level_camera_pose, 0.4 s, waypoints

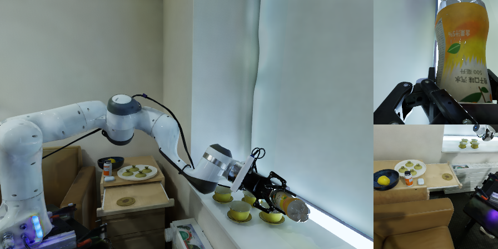R 337 361 694, 73 32 -61, -50 86 -15, 60. Camera 558, 0 13 99, 100 1 0
R584590423573532439450586485060

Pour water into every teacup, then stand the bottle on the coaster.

R584590423572532439450586486020
